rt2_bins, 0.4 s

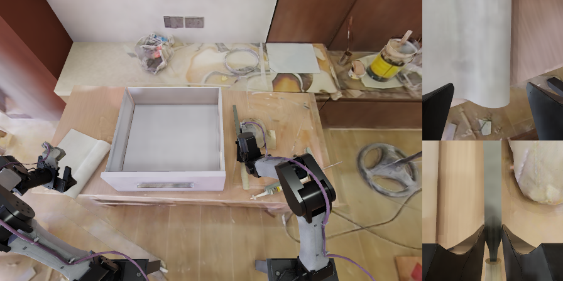R 466 -149 63, 69 6 -72, 7 -100 -2, 19. L 335 583 102, 53 -24 -81, -39 -92 1, 86. Camera 63 0 977, 45 -1 -89, 0 -100 1

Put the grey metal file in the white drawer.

0 117 124 130 121 144 128 255 128 128 128 128 128 128 1
